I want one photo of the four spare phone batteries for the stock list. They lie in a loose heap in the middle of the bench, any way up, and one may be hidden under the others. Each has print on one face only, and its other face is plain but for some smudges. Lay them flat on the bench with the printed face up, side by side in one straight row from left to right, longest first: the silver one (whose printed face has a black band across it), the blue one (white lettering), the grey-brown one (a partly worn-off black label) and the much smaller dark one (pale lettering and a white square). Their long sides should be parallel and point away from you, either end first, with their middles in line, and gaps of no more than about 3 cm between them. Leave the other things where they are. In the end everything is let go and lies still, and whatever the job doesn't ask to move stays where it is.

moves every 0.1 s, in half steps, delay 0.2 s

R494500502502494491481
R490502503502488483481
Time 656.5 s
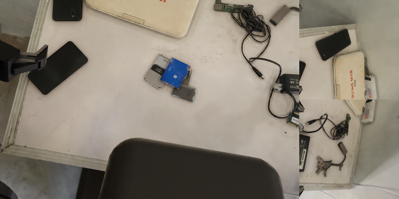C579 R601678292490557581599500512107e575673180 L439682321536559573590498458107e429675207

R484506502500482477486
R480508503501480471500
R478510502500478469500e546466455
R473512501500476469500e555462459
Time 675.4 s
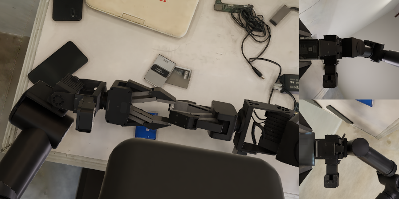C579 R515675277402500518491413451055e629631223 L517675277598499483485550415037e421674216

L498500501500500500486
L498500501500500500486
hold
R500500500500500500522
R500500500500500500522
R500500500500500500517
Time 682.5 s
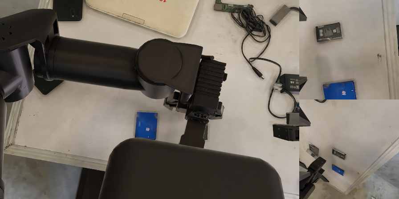C579 R574683271425565514436434461075e636606199 L529702283504600498403504525088e443642291

L457506571501520498500
L457510567501518498500
L462516560501518498500
L469522549501516498500
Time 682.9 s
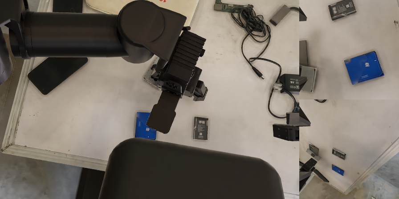C579 R574683271425565514436434461075e636606199 L521702295507600498408507539088e436634294

L476522541501512498500
L479518532501510498500
L485512522
L491514513
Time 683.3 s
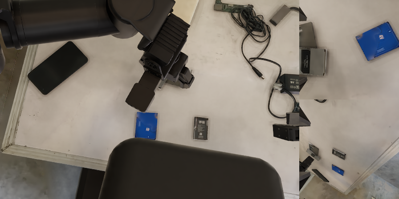C579 R574683271425565514436434461075e636606199 L516706304510600497414510550088e434631295

L496516507
L497518505
L499516502
L499514502
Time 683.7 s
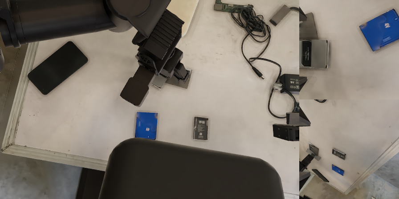C579 R574683271425565514436434461075e636606199 L514709307510599498414509551088e434631295

L498512501
L500512500
L500512500
L500510500
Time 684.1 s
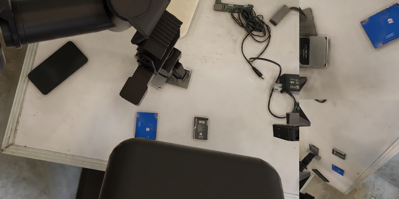C579 R574683271425565514436434461075e636606199 L513711308510600498414509550088e435632295

L500506500
L501502498
hold
hold
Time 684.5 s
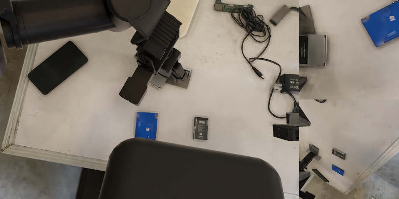C579 R574683271425565514436434461075e636606199 L513712308510600498414509550088e435632295

L499504498498504501491
L497508497498504501491
L498508501498502501482
L500504500498500501482
L500502500500500500482
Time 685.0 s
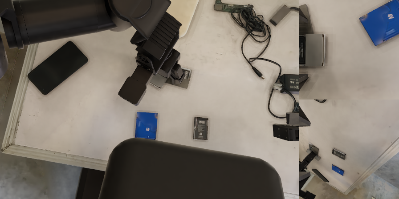C579 R574683271425565514436434461075e636606199 L513713308509599497415510552079e436632295

L500500500500500500482
L499502498500500500482
L499504498500500500482
L497500497500500500482
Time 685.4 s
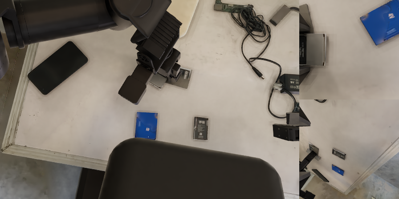C579 R574683271425565514436434461075e636606199 L513713308509599497415510552057e436632295

L498500499500500500486
L498502499498500501491
L498502499498500501491
L498502501501500502491
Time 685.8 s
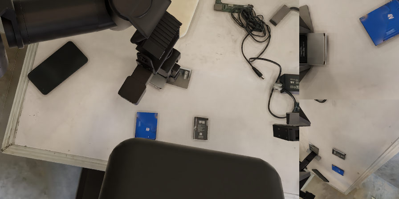C579 R574683271425565514436434461075e636606199 L513713308510599497415510552051e436632295

hold
hold
R493504506504494493512 L492478492
R486506510507490486512 L485456483
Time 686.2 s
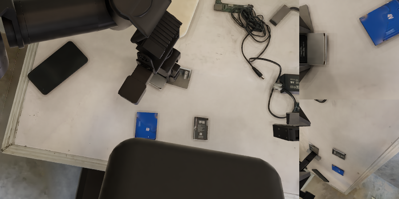C579 R574683271425565514436434461075e636606200 L513713308509599496415510552051e435632295

R477504514510486483509 L474450472501488502490
R475506517511484480500 L465456462501478502490
R479504514511486485500 L467470461501480502490
R475504515511486485500 L464482456501480502490
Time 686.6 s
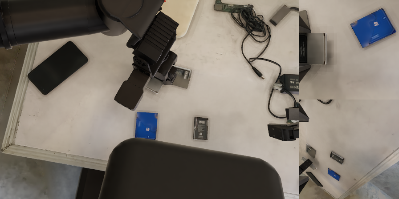C579 R572685273431572512432443454087e636607203 L509706303507600497412508548051e429631294

R472508518510486481500 L460486448499478504490
R466508521508484481500 L454490442499478504490
R464508522508482483500 L456498443501478504490
R461510525508482483500 L454506442501478504490
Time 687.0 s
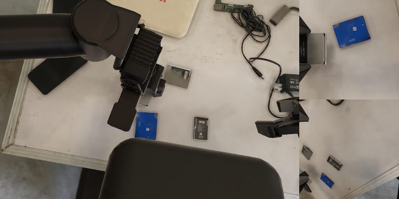C579 R567687276440579511430455444087e636609210 L501702294505600498406505533051e418632289

R461510525508484483500 L454510442499478504490
R456512528508482481500 L454520442499478504490
R453516533507478480500 L457532445499478504490
R457512526506482484500 L465528453497482505490
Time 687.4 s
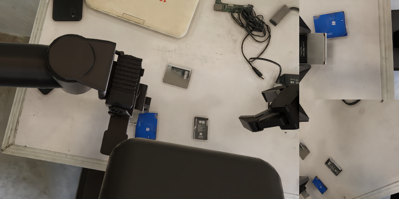C579 R560689281450586509432468434087e634613223 L493704283502600500402502518051e408634282

R456516528506482482500 L480526470497492503490
R449524534505478478500 L490526484
R457516524502482485500 L494518493
R457516524502482485500 L493514496
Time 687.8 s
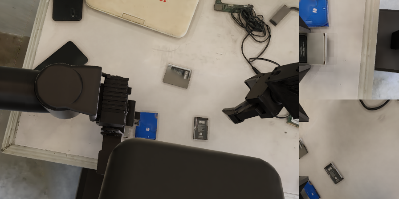C579 R552693287462592507438481424087e627617239 L487709276500600499400500509051e404637277

R453524533503478479500 L496512499
R459518525502482485500 L496508499
R461520525502482483500 L498506499
R457530532502476477500 L498506501
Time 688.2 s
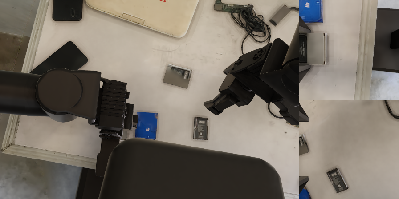C579 R543696292473596505448489416087e615619255 L486712275500600499400500509051e403638276

R460520521500482485500e437476558 L498504501
R466520519498482484500e434466554
R469528531500476475500
R456532530500476477500
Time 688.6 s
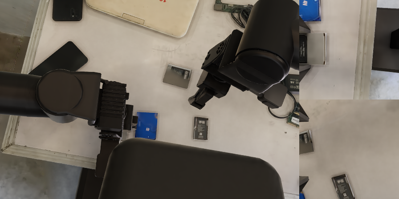C579 R536701297484599502458495409087e602618267 L486713275500600499400500508051e403638276

R464532522498482484500e415478541
R474528519499488488500e431476528
R485520521501490489500
R489520513500494494500
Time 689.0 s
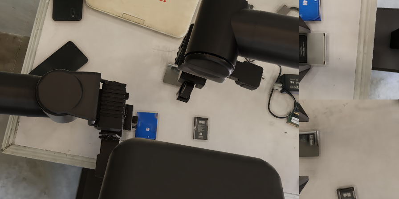C579 R528707302496600500471499404087e586614276 L486713275500600499400500508051e403638276

R493520506
R495520503
R494518502
R494514502
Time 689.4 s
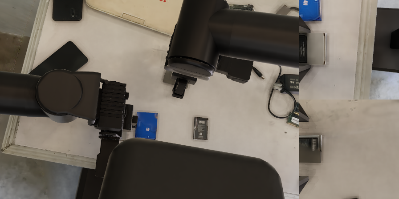C579 R526710305500600500474500403087e579613278 L486713275500600499400500508051e403638276

R496514501e488496503
R496514501e490496503
R499510504
R499508504
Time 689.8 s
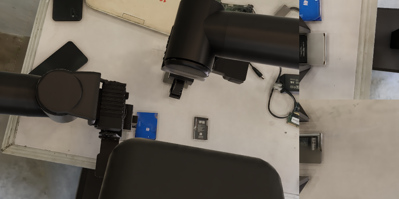C579 R525713305500600500474500403087e578613278 L486713275500600499400500508051e403638276

R498506501
R499504498
hold
hold
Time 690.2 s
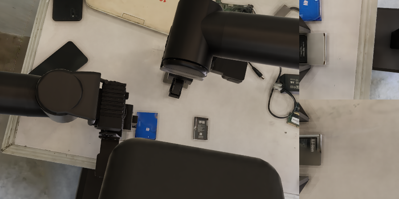C579 R525714305500600500474500403087e577613279 L486713275500600499400500508051e403638276

R499502498500500500460 L500500500500500500518
R499500496500500500460 L500500500500500500518
R499498496500500500460 L500500500500500500514
R500500500500500500477 L500500500500500500505
R502502499500500500486
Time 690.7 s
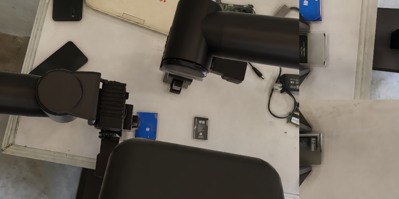C579 R525713305500600500474500403054e577613279 L486713275500600499400500508065e403638276

R502502499500500500486
R502502499500500500486
hold
R502478491500502500490 L499472502
R502454483500506500490 L497444505
R496456485500514500490 L495430520502500493500
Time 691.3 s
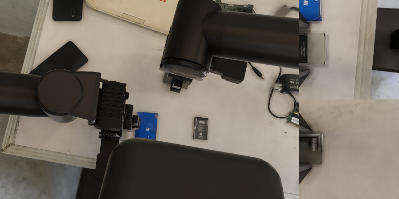C579 R525713304500600500474500403050e577613278 L486713275500600499400500508067e402637276

R495470489502520499490 L490430532501498489500
R496482486501524502490e506492498 L484432535501498489500
R498486484499526502490e510486499 L482438544500500485500
R505486488502530499490 L478444551499500480500
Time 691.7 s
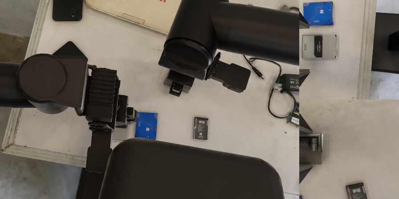C579 R524706300500600500464500407050e579613278 L484700278504600497400504508067e398631275

R502490491502524499490 L478458549500498485500
R502490485500526500490 L481474538501496487500
R500490477500534500490 L488482526498498486500
R501490473500538500490 L490490517500498492500
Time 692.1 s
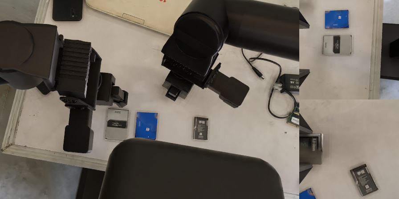C579 R524704297500600500447500415050e582611277 L481691285516599496402516508067e391623271

R503492470499538498490 L496496509
R502496468499536498490
R502498468500536500490
R499500465499536502490
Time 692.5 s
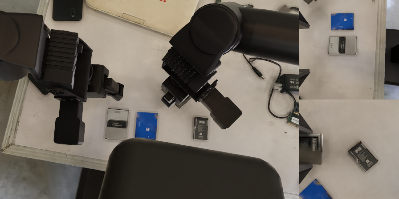C579 R523702291500600500426500433050e587611276 L479689288521598496402521507067e389620269

R499500463498538501490
R499502463498538501490e537534476
R499506465498536501490e537538474
R495508464499536502490
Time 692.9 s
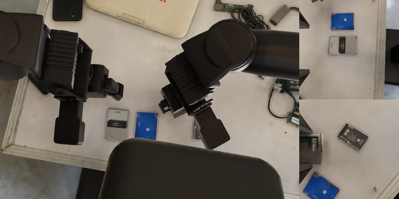C579 R523702285501600500410501456050e594614272 L479689288521598496402521507067e389620269

R495508466501536502490
R496508468499538502490
R496510470499538502490
R496516470498534501490
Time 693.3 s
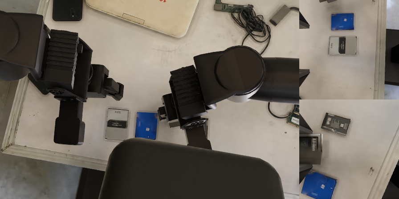C579 R523704279501600500402501481050e600621267 L480689288521598496403521507067e389620269

R497520472500530500490
R497514482500520500490
R498514486498508501490
R498514494
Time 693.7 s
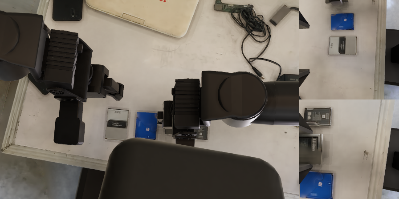C579 R522707274500600500400500505050e603627264 L480689288521598496403521507067e389620269

R500516494
R499514496
R499512496
R499510498e500514494
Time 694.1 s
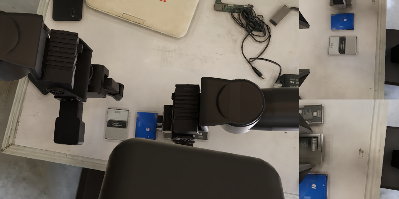C579 R522710273500600500400500507050e603629263 L480689288521598496403521507067e389620269

R499510498e500514494
R498510499
R498506501501502502490
hold
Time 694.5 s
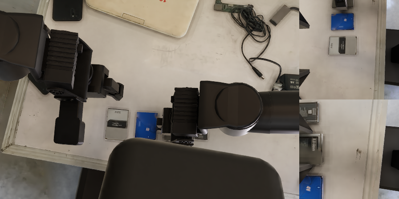C579 R522713272500600499400500507050e603631262 L480689288521598496403521507067e389620269

hold
hold
hold
R500496500500500500518
R500492500500500500518
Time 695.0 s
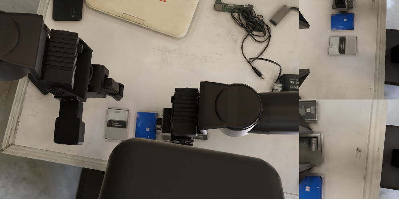C579 R522713272500600500400500508050e603632261 L480689288521598496403521507067e389620269

R506470500500500500515
R514450505
R537432509503500505500
R559422512504500509500
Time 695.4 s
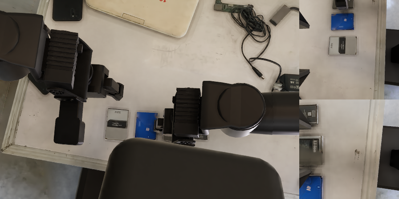C579 R523710271500600499400500508067e605630260 L480689288521598496403521507067e389620269

R569436513504502509500
R568452515505502511500
R565462510503502512500
R544474509502502506500e535486454
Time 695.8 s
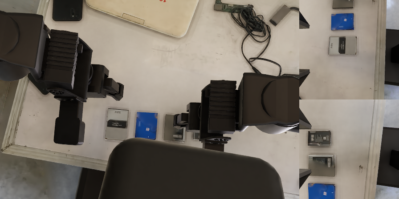C579 R534697272494600500400494507067e616622253 L480689288521598496403521507067e389620269

R537482509502500506500e529492459
R536486505502500508500
R541486508502502508500
R533486508502502506500
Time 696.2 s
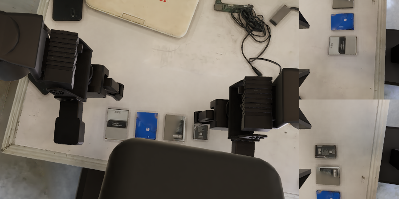C579 R543693273488599501401488507067e625618243 L480689288521598496403521507067e389620269

R527490508
R520492505503500503500
R516492504502500506500
R516494506
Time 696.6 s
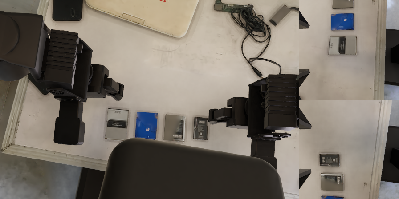C579 R549691274484599502402484508067e629615236 L480689288521598496403521507067e389620269

R514496507501502504500
R511496503
R512494505503500503500
R512494505
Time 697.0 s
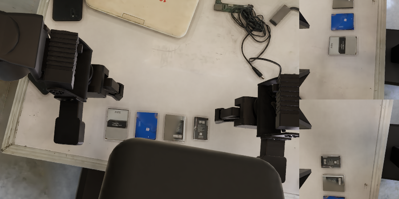C579 R551690274481598502402481508067e630614233 L480689288521598496403521507067e389620269

R509496504
R503498503
R501498504
R501498504
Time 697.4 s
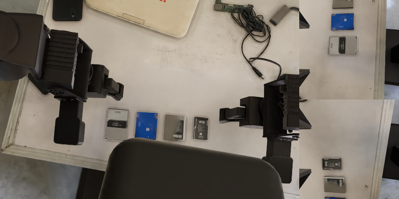C579 R553689274480598503402480508067e631613231 L480689288521598496403521507067e389620269

R501498504
hold
hold
hold
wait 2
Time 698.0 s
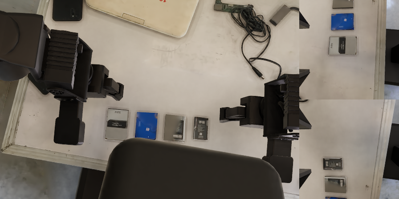C579 R553689275480598504402480507067e631613231 L480689288521598496403521507067e389620269

hold
hold
hold
hold
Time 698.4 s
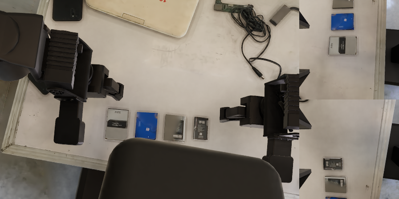C579 R553689275480598504402480507067e631613231 L480689288521598496403521507067e389620269

hold
hold
hold
hold
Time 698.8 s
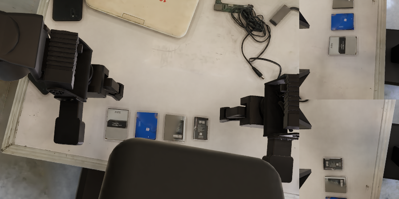C579 R553689275480598504402480507067e631613231 L480689288521598496403521507067e389620269

hold
hold
hold
hold
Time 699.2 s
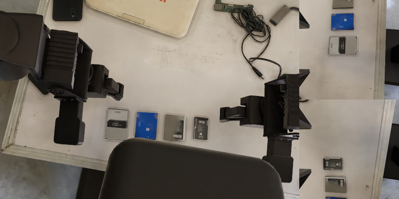C579 R553689275480598504402480507067e631613231 L480689288521598496403521507067e389620269

done
